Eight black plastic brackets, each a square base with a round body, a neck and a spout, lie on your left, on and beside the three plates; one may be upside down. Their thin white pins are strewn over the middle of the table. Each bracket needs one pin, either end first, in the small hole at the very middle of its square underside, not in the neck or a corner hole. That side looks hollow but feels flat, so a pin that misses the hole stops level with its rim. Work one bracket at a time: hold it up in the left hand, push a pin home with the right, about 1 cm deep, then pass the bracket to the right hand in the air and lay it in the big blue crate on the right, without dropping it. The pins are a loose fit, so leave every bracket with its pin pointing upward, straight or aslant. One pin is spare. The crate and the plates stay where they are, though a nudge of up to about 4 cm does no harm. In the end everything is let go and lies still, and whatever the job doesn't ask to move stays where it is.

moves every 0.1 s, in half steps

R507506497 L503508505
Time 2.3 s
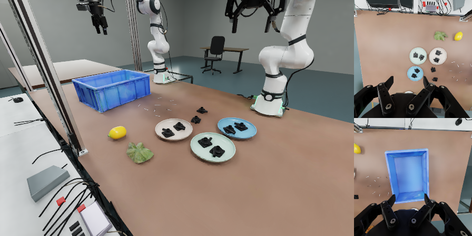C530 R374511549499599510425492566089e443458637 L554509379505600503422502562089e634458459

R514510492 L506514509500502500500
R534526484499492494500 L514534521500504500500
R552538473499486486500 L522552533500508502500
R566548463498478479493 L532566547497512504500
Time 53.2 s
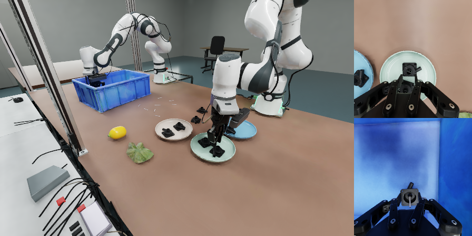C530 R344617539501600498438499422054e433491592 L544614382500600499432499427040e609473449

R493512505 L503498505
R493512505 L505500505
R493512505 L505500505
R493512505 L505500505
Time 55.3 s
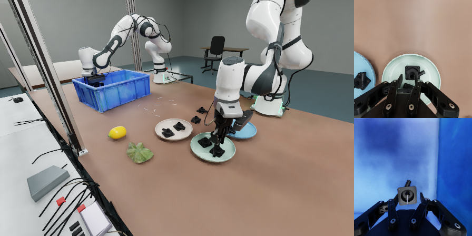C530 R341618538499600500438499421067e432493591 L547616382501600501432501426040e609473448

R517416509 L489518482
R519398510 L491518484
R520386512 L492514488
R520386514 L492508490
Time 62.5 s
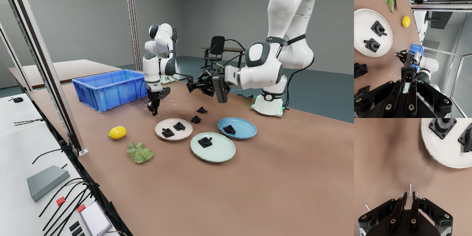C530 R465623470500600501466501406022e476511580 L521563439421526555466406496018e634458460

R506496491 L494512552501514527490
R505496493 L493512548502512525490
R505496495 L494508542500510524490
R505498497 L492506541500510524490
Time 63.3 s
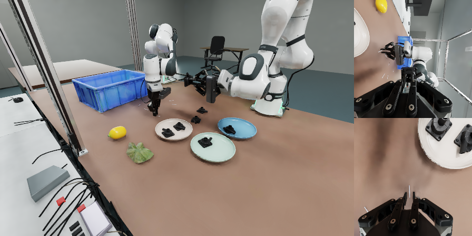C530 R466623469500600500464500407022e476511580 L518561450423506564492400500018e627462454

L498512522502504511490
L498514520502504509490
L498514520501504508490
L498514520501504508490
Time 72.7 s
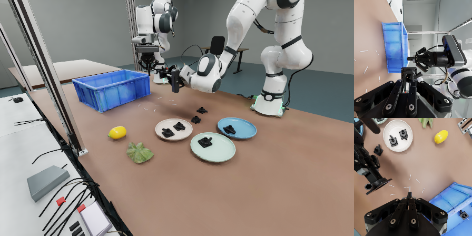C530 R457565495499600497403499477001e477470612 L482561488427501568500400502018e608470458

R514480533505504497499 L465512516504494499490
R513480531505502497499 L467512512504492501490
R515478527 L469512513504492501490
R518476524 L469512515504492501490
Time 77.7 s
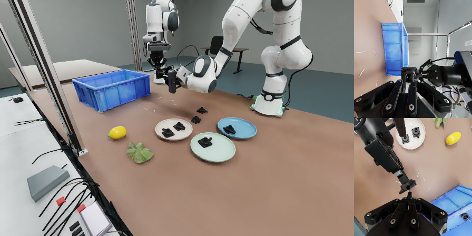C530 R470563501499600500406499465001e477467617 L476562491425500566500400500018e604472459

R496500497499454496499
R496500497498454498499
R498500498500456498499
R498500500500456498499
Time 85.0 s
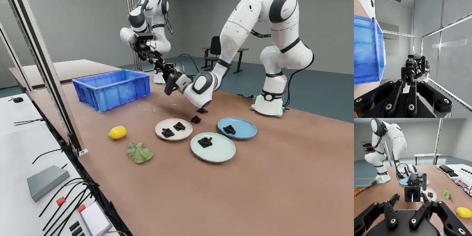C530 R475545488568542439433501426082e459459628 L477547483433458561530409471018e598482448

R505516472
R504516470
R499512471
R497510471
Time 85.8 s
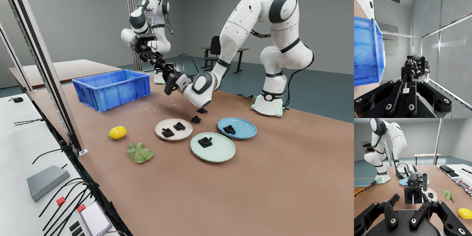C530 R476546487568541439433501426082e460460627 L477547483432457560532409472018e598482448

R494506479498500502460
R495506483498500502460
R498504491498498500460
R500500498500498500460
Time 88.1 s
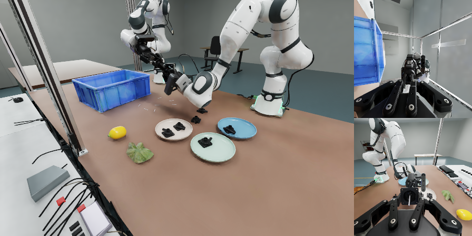C530 R475547485567541439433499426054e461461624 L477547483432457560532409472018e598482448

L500500500500500500522
L500502500500500500522
L500502500500500500522
L500500498500500500514
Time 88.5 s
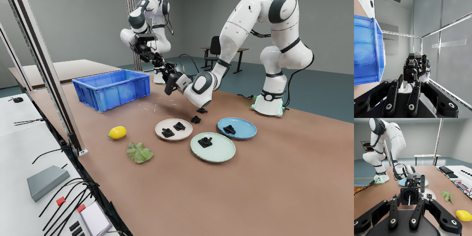C530 R475545484567541438433499426054e460461625 L477547485432458560531409471039e597482448

R500508500 L498498491
R500514502 L496496487
R500512502 L496496487
R500512502 L496496487
R500512502 L498496489
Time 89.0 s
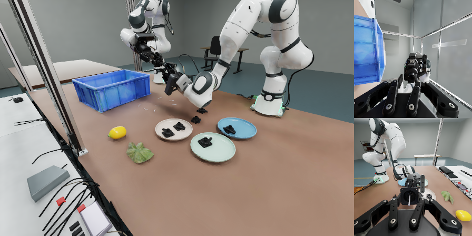C530 R475546484567541438433499426054e460461625 L477548484432458560531409472040e597482448

R500512502 L497494493
R500510500 L497494495
R500506498 L498496500
R501504496
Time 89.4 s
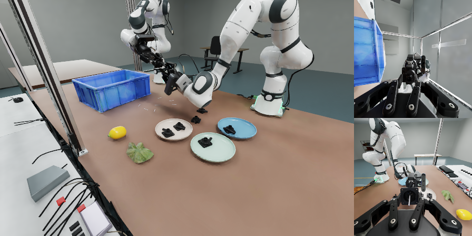C530 R475547485567541439433499426054e460461625 L477547483432458560532409472040e598482448

R490502500 L507504495
R481502503 L514508490
R453504512505500507490 L530520471
R427506523510500512490 L547530456498500500500
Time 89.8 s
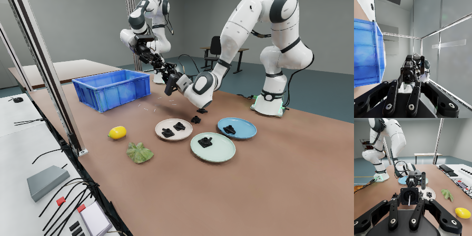C530 R474548485567543439433499426054e460461625 L477547481431458560532409472040e598482448

R407506529517500519490 L559536448489500494500
R401498530518500522490 L565540447480500488500
R407490529518500522490 L564534453474502487500
R411486530518500522490 L561528458468502484500
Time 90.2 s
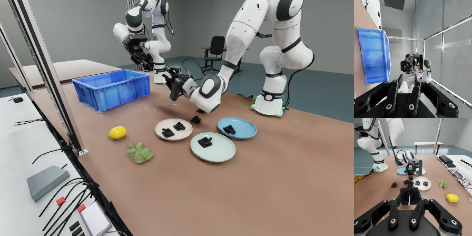C530 R460552490561557445434498425054e458460626 L482553471429464560529407478040e600481445

R411488532520500522490 L558526462465502481500
R413492533520500522490 L556526464465502479500
R411494532520500522490 L556528464465502479500
R410494534520500522490 L556530460468502478500
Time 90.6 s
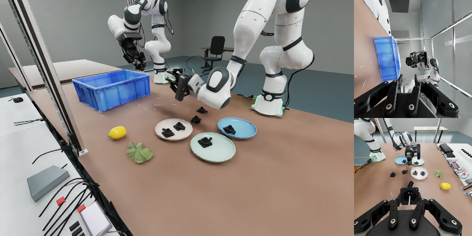C530 R444553495550573453434497425054e456460627 L488557462425483564520402497040e607474447

R412496535520498522490 L554532459470502478500
R412496536523498520490 L555532457470504478500
R413498539525498521490 L553532455470506476500
R414500537525498521490 L551532457470506476500
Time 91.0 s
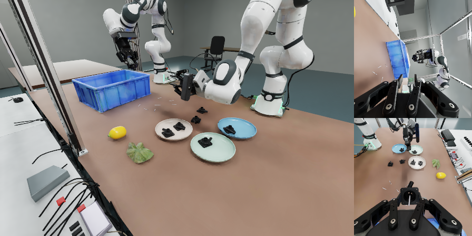C530 R431553500539584461435496424054e455460627 L493561454424500565512402514040e613470449

R410504536527498521490 L553530455470506476500
R408508536528498524490 L553532455470504476500
R406512533528498524490 L555532457472504476500
R404512533530498524490 L558532460472506476500
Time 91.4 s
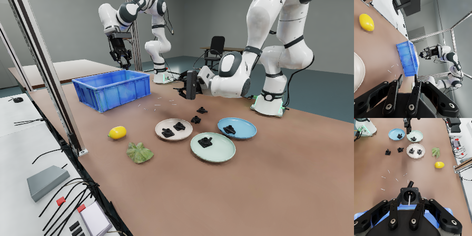C530 R418554505528592471436496423054e455461625 L498565445425518564503405530040e617467451

R402514533530498524490 L562534461472506476500
R404512533530498524490 L562532463472506476500
R402512535530500526490 L567532466472506476500
R402512537532500526490 L571532468472508474500
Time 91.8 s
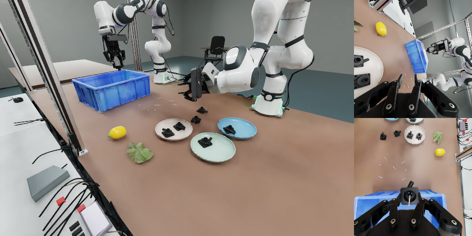C530 R406556509517597482437496422054e456463621 L504568439428532561497410543040e620465453

R404510537530500526490 L573532471472508474500
R402512537527500521490 L574532473472508474500
R401514539523500517490 L575532477472508476500
R399514542522500514490 L577532480472508476500
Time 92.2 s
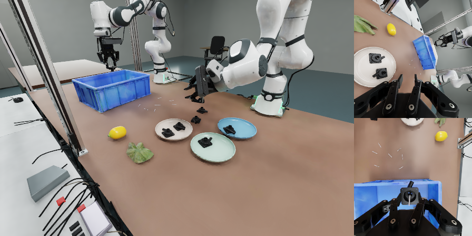C530 R393558513505600492438497422054e456466615 L512572432433548557490418557040e624462455

R401522543519500510490 L580532484472508474500
R402530543513498505490 L581530489472508474500
R407538542510496500490 L581530491474508475500
R431532532507496497490 L565522498481506480500
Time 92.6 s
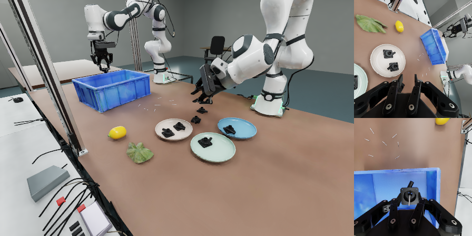C530 R378562518499600498437498423054e454469610 L521577428440562551484429569040e629460458

R443542524505496497490 L567522500481506480500
R452556516501496494490 L569524501478508478500
R449570513499496494490 L577528500476508475500
R458560508 L562520503481506480500
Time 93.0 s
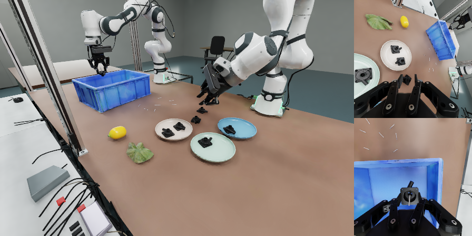C530 R369569522499600500437500422054e452472605 L530580426448573544481439577040e633458462

R462570509 L566518506481506480500
R470578507 L570522507479508480500
R473588505 L578524506476510475500
R479574506 L566518508481508480500
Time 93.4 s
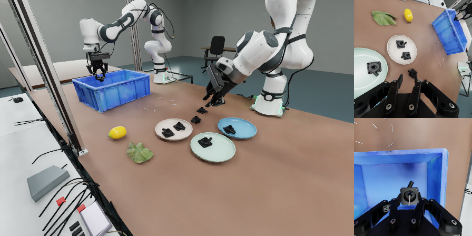C530 R364580523499600501437500422054e450476601 L537583425456581538480449584040e636457465

R484582507 L568518509479508480500
R489586506 L572520509478508478500
R493594505497498495490 L578524508474510475500
R495602507 L590528511471512472500
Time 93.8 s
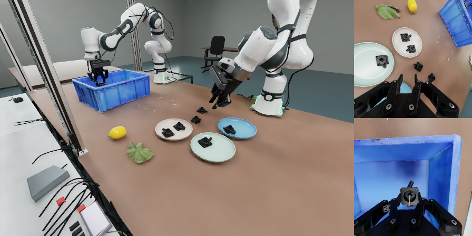C530 R362592523499600501438500422054e448481596 L546586424466589530479461590040e640456468

R497606507 L598532510467514469500
R497582507 L579526511474510475500
R497568506497500493490 L582528509474510475500
R497558506497500493490 L589534504471512472500
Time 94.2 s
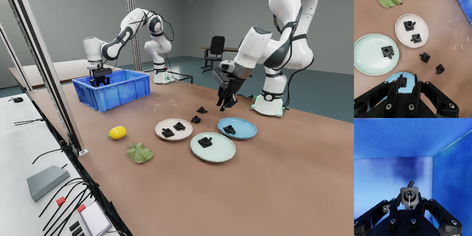C530 R362604524498600502437500422054e447486592 L557590424479596519481477595040e644455472

R499540504497498493490 L577530502476510475500
R497534504497498495490 L579538502474512475500
R498530502497498495490 L582546499473514471500
R498524502495498495490 L569538499476510475500
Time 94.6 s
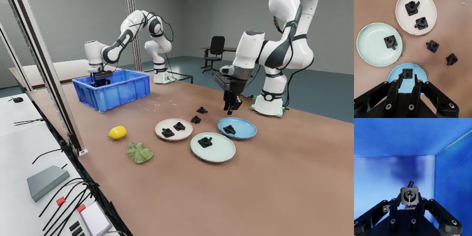C530 R362609524498600502438500422054e447488590 L567596424492599508486491599040e646455474

R498526502495498495490 L561548501483506481500
R497526504495498493490 L553552502488504488500
R497526506497500493490 L549556499490504490500
R497528506497500493490 L539558499494504491500
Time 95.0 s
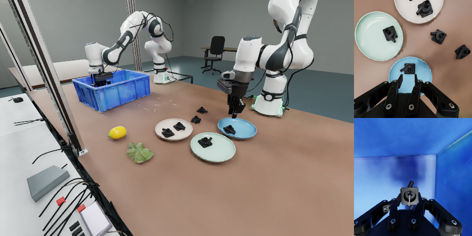C530 R362611524499600501438500422054e446489590 L573601424497600502487498599040e645455474

R497526504497500495490 L526558501497502493500
R498526502497498495490 L514554501499502494500
R498522502497498495490 L510548500499500494500
R498524502497498495490 L508542499499502494500
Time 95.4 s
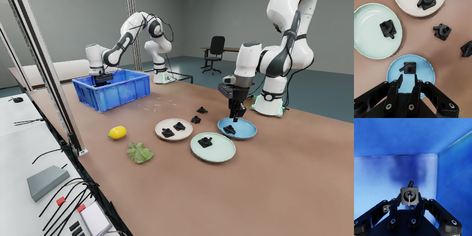C530 R362613524498600502437500422054e446490589 L575606424498600501488499599040e642455471

R496524501497498495490 L506536501
R496526501495498495490 L506532501
R496528501495500495490 L506526501
R495530503497500493490 L506522501
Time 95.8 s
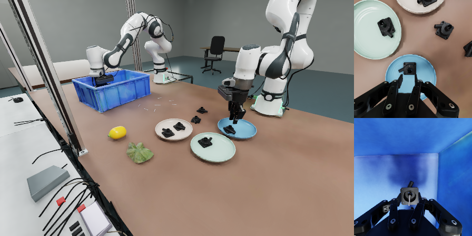C530 R362616524498600501437500422054e446491588 L575609424498600501488499599040e639456469

R495524503497498493490 L506518501
R495518503497498495490 L504516501
R496512499497498495490 L504514501
R496508499497498495490 L502510500
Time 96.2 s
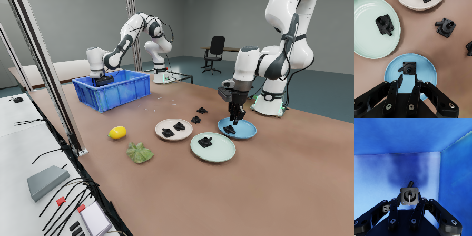C530 R362618525499600502438500422054e445492588 L576611424500600500488500599040e638456468

R496508499497498495490 L500506498
R496508499497498495490 L496500497
R496508499 L496498497
R498508502 L496496497
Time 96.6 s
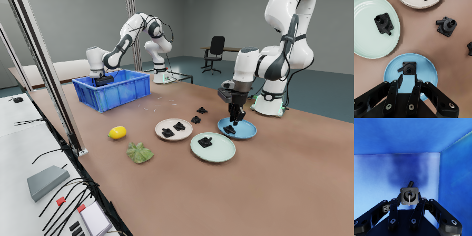C530 R362618524499600501438500421054e445492588 L576612424500600500489500599040e638456467

R498508502 L498498500
R498508502 L500498500
R498508502
R498508502
R498508502
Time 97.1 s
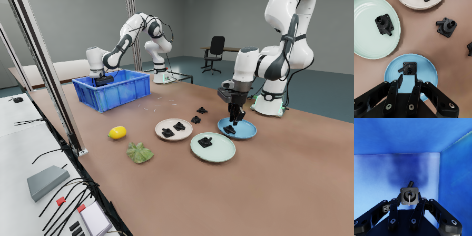C530 R362618524500600500438500421054e445492588 L576612424500600500489500599040e637456467

R498508502500502498514 L498502502
R498508502500502498513 L496506501
R498508502500500498513 L490518500
R498506502500500498508 L484528499
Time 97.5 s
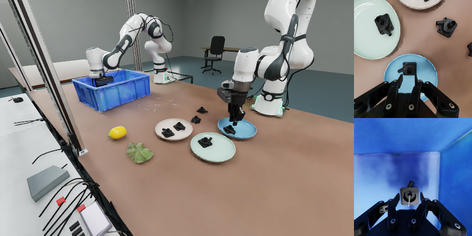C530 R362619525500600500438500422067e444493588 L576612424500600500489500599040e637457466

L482536499
L482540497
R504488499 L486534497
R506482499 L490528498
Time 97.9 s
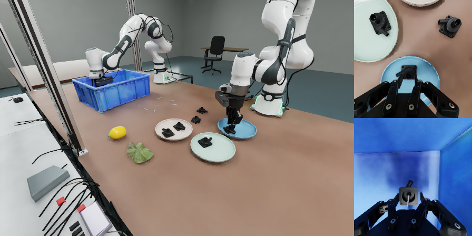C530 R361619524500600500438500422067e444493587 L574616424501600501489499599040e633458462

R506474501 L494516497
R507466505 L496508497
R507446507 L497502495
R508426510 L497500495
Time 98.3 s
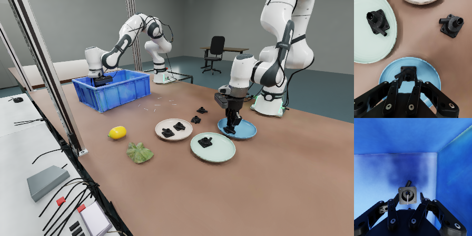C530 R360616523500600499438499421067e444493588 L573618424501600501489499599040e631459460

R510404512 L499500496
R514388515
R515388517
R517388519
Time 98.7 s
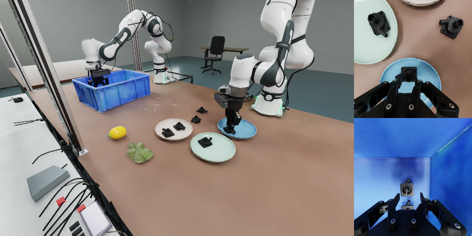C530 R360603522501600498439499420067e445487591 L573618424500600501489499599040e631459460

R516388521504504499500
R514390521506504499500
R512412521506504501500
R516412521506502501493 L502500502500500500460
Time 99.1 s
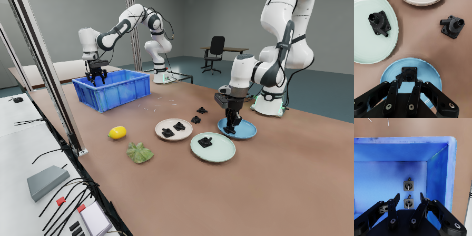C530 R360589522501600497440499420067e446481596 L573618423500600501488499599040e630459460

R521410520506500501493 L502500502500500500460
R523402520506498501493 L502500502500500500461
R523416520506500501500 L502500502500500500477
R535416519506498501500 L502500502500500500482
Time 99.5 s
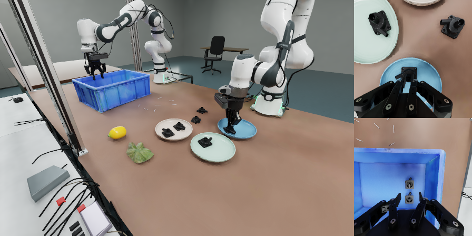C530 R362579521501600497442498419060e447477600 L573618423500600501488499599018e630459460

R547418519506498501500 L502500502500500500482
R560414517506496501500 L502500502500500500482
R552430518506498501500
R568448519506498501494 L502496502
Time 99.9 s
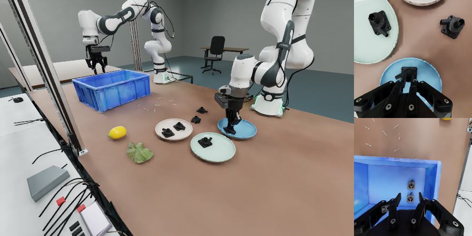C530 R368567520501600497446498416059e450472605 L573618423500600501488499599018e630459460

R579464523506498501494 L502490502
R595474524506496501494 L502486502
R583482526 L502486502
R587494524504498499500 L502480502
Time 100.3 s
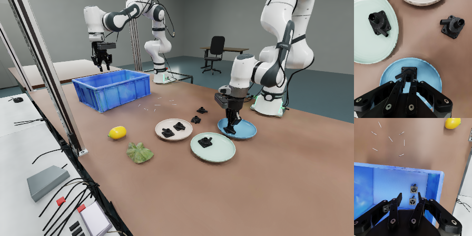C530 R378564519501600499449499414054e454469609 L573618423500600501488499599018e630459460

R587506524502498498500 L502476502
R593516523502496500500 L502470502
R575514522 L502470502
R580518521500496502494 L501464504
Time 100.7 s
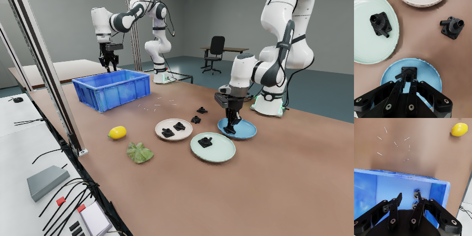C530 R391565518502600500452501412053e457466613 L573618423500600500488500599018e631459461

R584522520500496502494 L503460505
R592526519500496502495 L503458507
R576520518 L503460507
R580522517500496502500 L502452509
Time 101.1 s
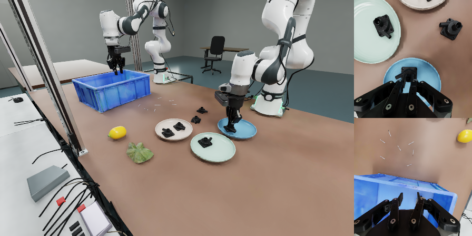C530 R401569518502600501455501411048e459465616 L573615422500600500488500599018e633458462

R583522515500496502500 L504442509
R593524513500494502500 L502432511
R579520515 L502438511
R581520515498496502494 L500432512507498507490
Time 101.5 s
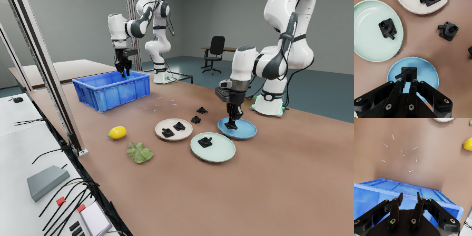C530 R412573517502600501458502409048e461464618 L573610422501600499488501599018e637457466

R583522515498494502494 L499430516514494513490
R591524515498494502494 L499426516517494517490
R576518516 L503436515515496515490
R579518515498496502500 L496436520517494517490
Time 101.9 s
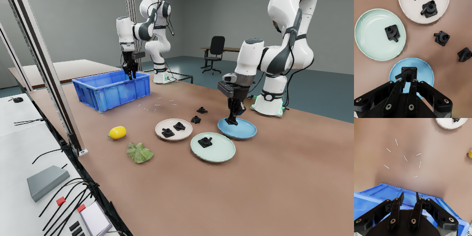C530 R425577516502600501462501408042e463463619 L573602421495600505483495598018e643455471

R581520513498494502500 L487436528521492520490
R589524513498494502500 L480434533524492523490
R575518514 L480442529519496520490
R577520514500496502494 L472440531521496520490
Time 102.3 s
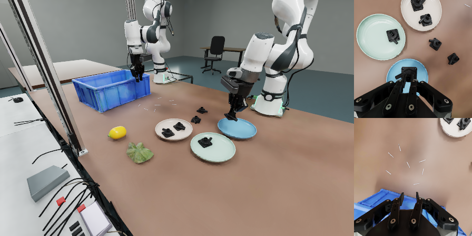C530 R436581515502600501465501406042e466463620 L572597423487598512478485596018e648455474

R579520513500494502494 L463440534522494522490
R587524512498494502495 L454438538526492525490
R571522511 L458444531522494522490
R575524510498496502500 L454442530522496522490
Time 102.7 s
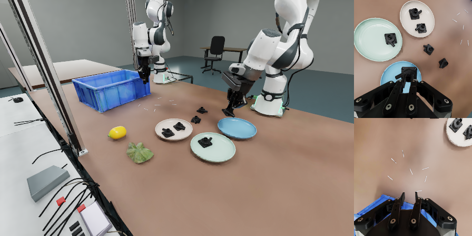C530 R448584515502600501470501405036e468464620 L568592426479596519474475593018e651455476

R577528510500496502500 L449442533524494525490
R586530506500494502500 L442438536527494527490
R572528505 L449444531522496524490
R575534504498498502494 L447444531522496524490
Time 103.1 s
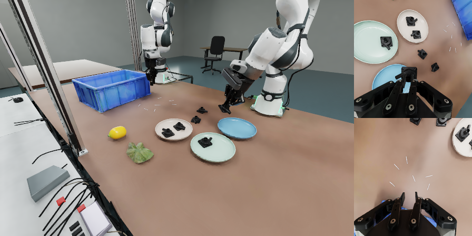C530 R459587515502600501474501403036e471464620 L564589429471592527471465589018e652455475

R575538502498498502494 L443442534524494525490
R583540501498496502494 L436440539527494527490
R569534503 L445446532522496524490
R569538501500498502500 L444446530523496527490
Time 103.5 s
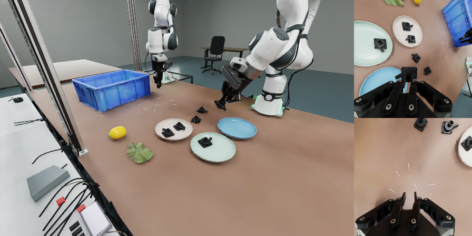C530 R470592515502600501478501402030e475466618 L559585433463586534469454583018e652455475

R572542497500498502500 L439446531525496527490
R578548494498496502500 L433444534527494529490
R564540494 L440450527522496524490
R560550493497498504494 L438454527524496525490
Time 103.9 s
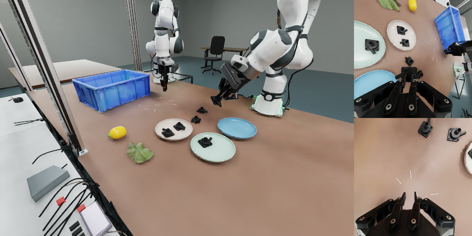C530 R481598515502600501482501402030e480469615 L554581437455579541469443576018e653455474

R558558493499498504494 L434454528526496525490
R563566491499496504495 L427452529529496528490
R548552493 L435462520522498524490
R540564493 L429460521526496525490
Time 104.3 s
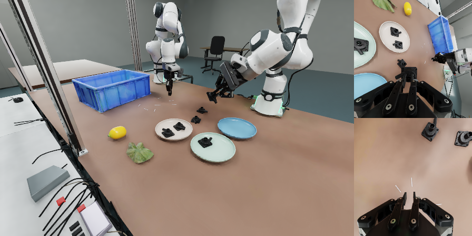C530 R489606514502600502484502401024e485473612 L549577441448571548470433567018e651455473

R532572494497498504500 L420458528531494528490
R523564494 L422458524527496527490
R515566497 L416456527531494528490
R507564495 L407454531537492531490
